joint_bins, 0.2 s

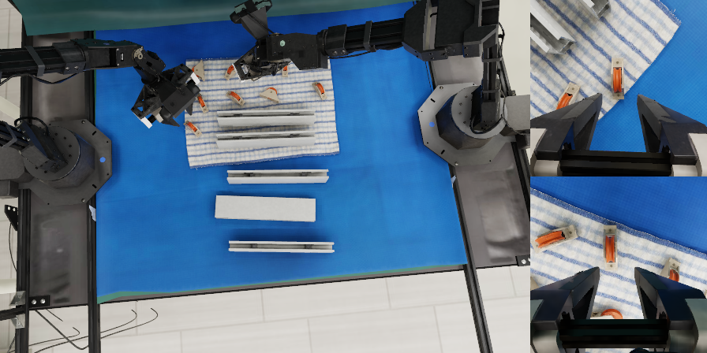R joints -15 27 2 -24 51 68, 192 -9 51, 36 11 -93, 35 -94 3, 33. L joints 31 -4 46 -32 49 102, 72 190 65, -31 -25 -92, -64 77 0, 33. Camera -284 25 959, 21 -1 -98, -10 -100 -1

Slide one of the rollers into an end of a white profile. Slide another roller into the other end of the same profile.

128 134 128 127 123 130 138 128 136 133 120 114 133 138
